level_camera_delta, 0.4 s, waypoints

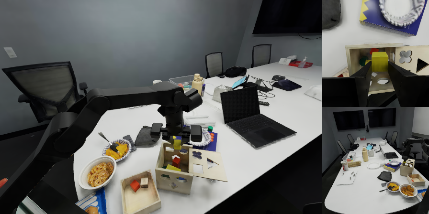R 54 383 344, 12 98 14, 97 -9 -23, 24. Camera 567, -1 52 85, 100 3 0

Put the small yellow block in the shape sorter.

R500529501496496503489
